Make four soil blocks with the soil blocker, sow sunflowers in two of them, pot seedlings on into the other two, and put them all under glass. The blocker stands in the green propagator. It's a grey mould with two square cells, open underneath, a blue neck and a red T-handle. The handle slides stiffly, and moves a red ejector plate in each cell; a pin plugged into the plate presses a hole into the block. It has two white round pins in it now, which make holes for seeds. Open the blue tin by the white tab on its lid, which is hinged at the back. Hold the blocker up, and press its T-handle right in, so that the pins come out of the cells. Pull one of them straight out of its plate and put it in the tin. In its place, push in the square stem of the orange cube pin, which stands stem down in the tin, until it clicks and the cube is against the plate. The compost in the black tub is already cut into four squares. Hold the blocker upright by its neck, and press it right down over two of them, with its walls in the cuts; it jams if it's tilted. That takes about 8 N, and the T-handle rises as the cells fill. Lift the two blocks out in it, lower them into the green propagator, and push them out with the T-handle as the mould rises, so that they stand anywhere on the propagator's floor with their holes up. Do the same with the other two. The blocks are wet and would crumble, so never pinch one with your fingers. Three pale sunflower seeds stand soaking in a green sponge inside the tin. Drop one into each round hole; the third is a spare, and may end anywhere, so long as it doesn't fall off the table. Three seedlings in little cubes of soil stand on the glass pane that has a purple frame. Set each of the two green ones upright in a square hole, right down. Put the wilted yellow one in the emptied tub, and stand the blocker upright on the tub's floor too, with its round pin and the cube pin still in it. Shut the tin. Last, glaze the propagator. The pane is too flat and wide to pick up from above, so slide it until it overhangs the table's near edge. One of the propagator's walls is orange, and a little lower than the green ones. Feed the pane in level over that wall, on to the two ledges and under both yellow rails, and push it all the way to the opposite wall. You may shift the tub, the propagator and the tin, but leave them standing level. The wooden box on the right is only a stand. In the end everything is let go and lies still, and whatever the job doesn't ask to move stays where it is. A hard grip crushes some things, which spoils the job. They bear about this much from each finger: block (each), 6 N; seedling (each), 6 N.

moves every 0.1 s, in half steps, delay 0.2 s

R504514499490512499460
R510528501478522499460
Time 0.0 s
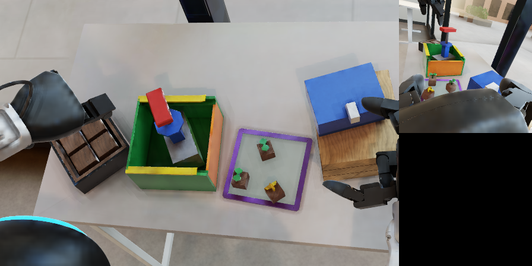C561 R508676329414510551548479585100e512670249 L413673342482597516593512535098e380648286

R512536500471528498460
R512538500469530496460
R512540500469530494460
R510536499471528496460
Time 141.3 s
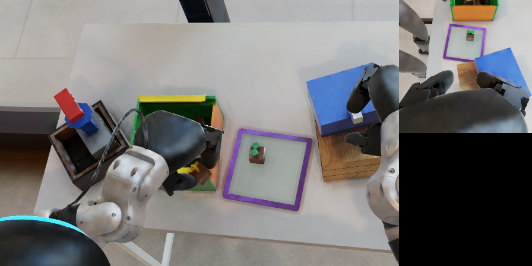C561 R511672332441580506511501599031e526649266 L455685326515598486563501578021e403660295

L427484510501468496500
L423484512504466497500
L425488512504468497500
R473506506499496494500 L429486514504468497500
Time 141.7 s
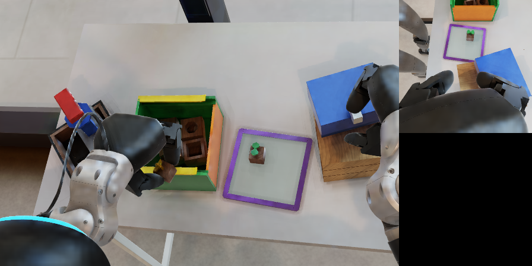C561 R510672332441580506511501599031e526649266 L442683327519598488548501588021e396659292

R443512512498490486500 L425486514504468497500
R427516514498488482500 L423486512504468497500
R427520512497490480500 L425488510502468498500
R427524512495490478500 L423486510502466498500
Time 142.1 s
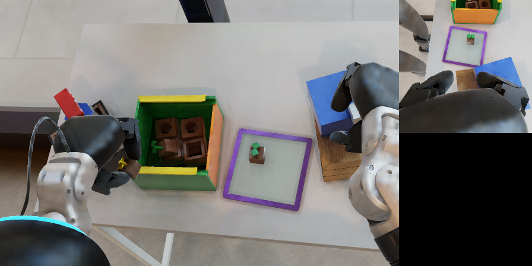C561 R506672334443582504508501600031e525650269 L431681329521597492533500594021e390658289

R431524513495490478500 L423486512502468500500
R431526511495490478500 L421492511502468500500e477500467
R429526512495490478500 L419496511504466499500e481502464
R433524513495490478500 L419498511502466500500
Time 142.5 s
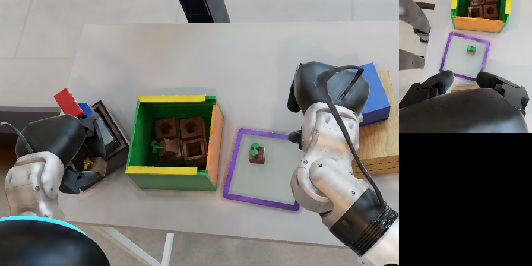C561 R491675337454589498500502600031e519651279 L417680330524597496513501599021e384656283

R435526513495492476500 L426502520504466501500
R433524515495492476500 L436516521502466500500
R433522515497490478500 L442524520502468502500
R435526513495490478500 L453522523500466502500
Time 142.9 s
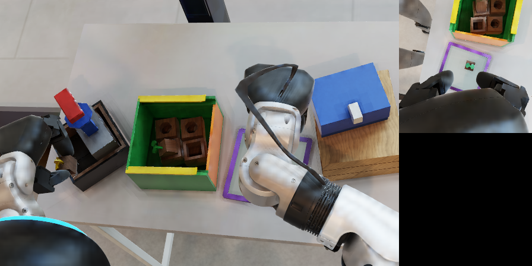C561 R477678339465593493492505600031e511650289 L406681332526596501495501600021e382657279

R431524515497490478500 L461518527498466502500
R434520517497492478500 L468514529498466502500
R461512513500496484500 L466516531499462504500
R489506508501498490500 L465518537501456504500
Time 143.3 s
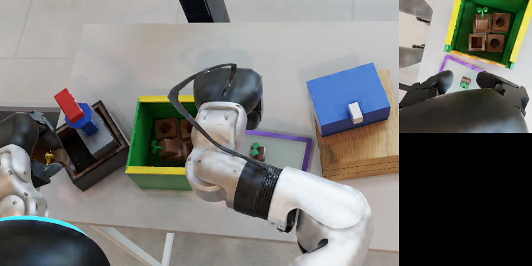C561 R463681341476596488485508599031e499649296 L401684336528596505477502597021e385659281

R505502503 L471530540501456506500
L479540535499464506500
R499496504 L482538529499472506500
R496496503 L481528521499482508500e540518509
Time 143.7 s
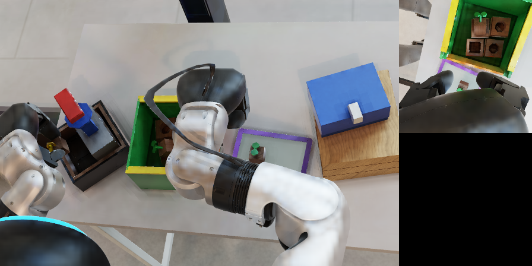C561 R461683342481597487485510598031e494648298 L399688342528596510457503590021e392661287

R498498502 L494526513499492506500e533516504
L493518511501496508500
L487512508503496508500
L493510509503498506500
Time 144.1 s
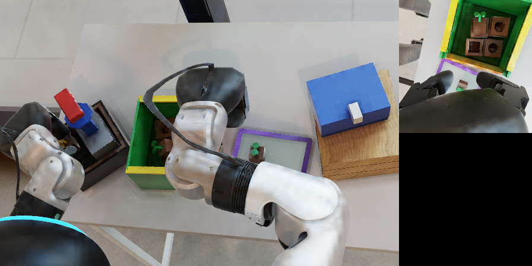C561 R461683342482598488484509598031e494648298 L400694345527596511449505586021e399664289

L497510508501500506500
L499512506
L499512506
L497506505
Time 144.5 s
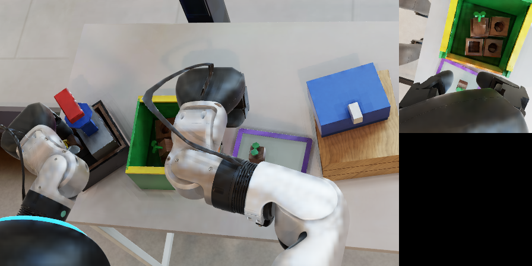C561 R461683342482598488484509598031e494648298 L400697347526596512448503585021e402665289

L494502503
L492498503
L494498503
L494498503
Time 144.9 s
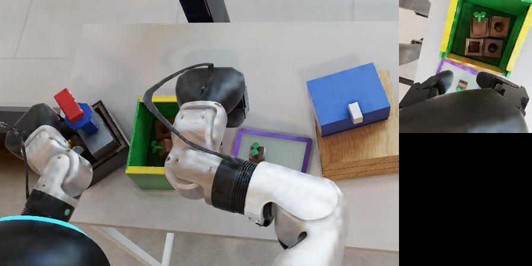C561 R461683342482598488484509598031e494648298 L401698347525596512448504585021e403665289

L494496503
L494498501
L496498501
hold
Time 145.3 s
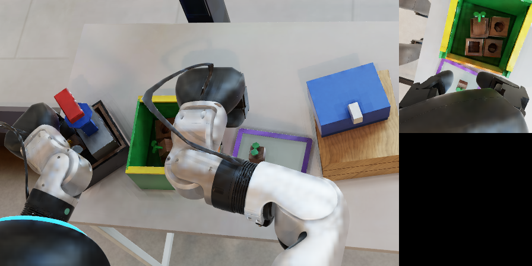C561 R461683342482598488484509598031e494648298 L401698347525596512448503585021e403665290

hold
hold
hold
hold
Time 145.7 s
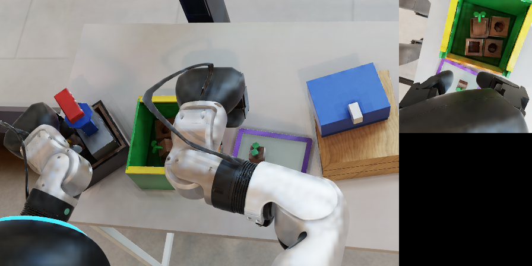C561 R461683342482598488484509598031e494648298 L400698347524596512448503585021e403665290

hold
R470504502 L500510500
R440508504 L500520500
R424514506 L500530498
R435522511 L499536496
R437528511 L501540496
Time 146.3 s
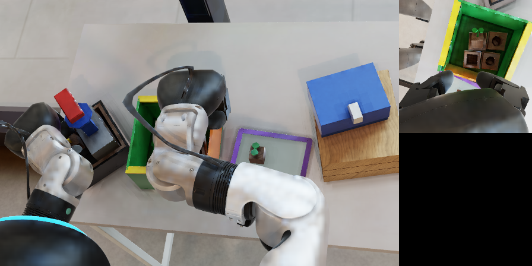C561 R452683342482598488482509598031e487649298 L400699348522597513448501585021e404666289

R453526508 L501534496
R470534504 L501524494
R490544503 L501514496
R498538500 L503508495
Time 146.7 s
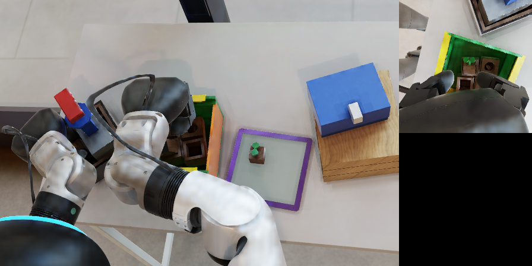C561 R441687343482598489483508598031e474649297 L400704348522597513448501585021e406666289

R502536500 L503508495
R499534496 L505506495
R497530494 L505506495
R499526496 L503504495
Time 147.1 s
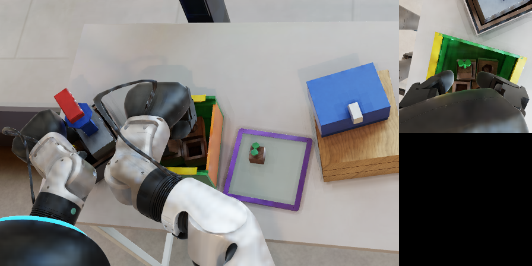C561 R440692344482598490485508599031e470651295 L400705348523597513448501585021e406667289

R499524496
R499526494
R499526494
R499524494
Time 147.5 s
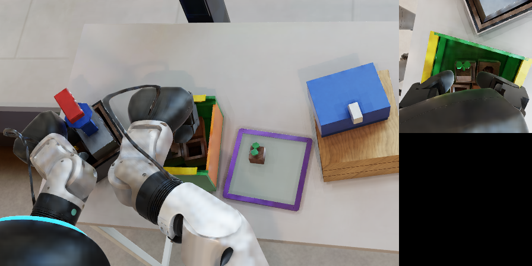C561 R440696345482598490485508599031e468652293 L400705347523596512448502585021e406667289

R499524494
R499522492
R499516492
R499510494
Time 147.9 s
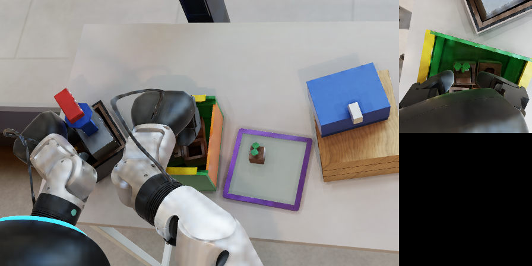C561 R440698345482598490485508599031e467652293 L400705347524596512448502585021e406667289

R497508494
R497506494
R497506494
R497504496
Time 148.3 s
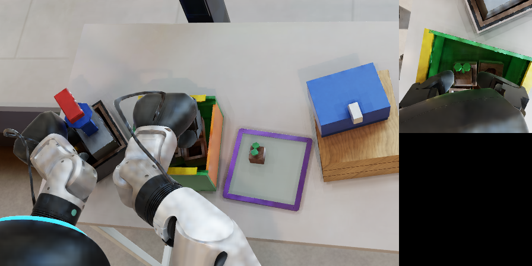C561 R440700344482598489485508599031e466652292 L400705347524596512448502585021e406667289

R499502496
hold
hold
hold
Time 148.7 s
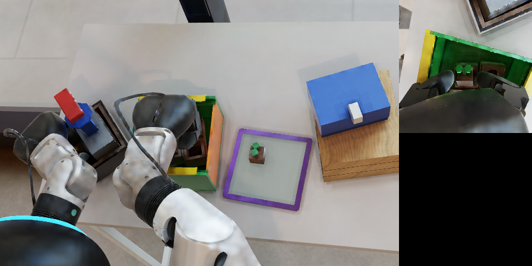C561 R440700344482598489485509598031e466652292 L400705347524596512448502585021e406667289

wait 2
R500500502498500500495
R500500502500500500495
R502500502500502500495
R500498500500500502495
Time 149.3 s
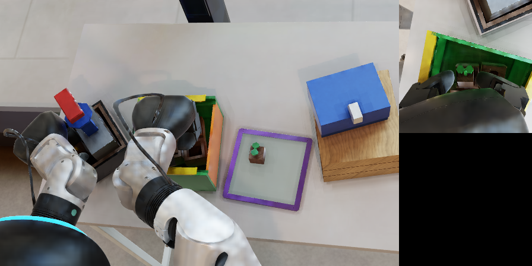C561 R440700344482598488484509598029e466652292 L400705347524596512448502585021e406667289

R500500500500500502495
R496500499500500502495
R498502498500500500495
R500502500500500500495
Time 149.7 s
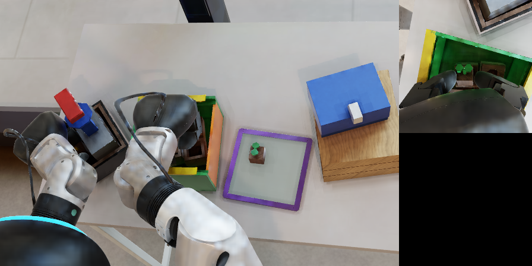C561 R440700344481598488485509598024e467652292 L400705347524596512448502585021e406667289

hold
hold
hold
hold
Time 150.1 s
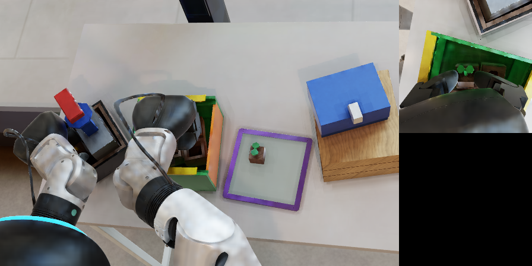C561 R440700344481598488484509598021e466652292 L400705347524596512448502585021e406667289

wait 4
R502490500
R502482500
R498464498
R494452499
R501434496500494500500
R511424490498490502500
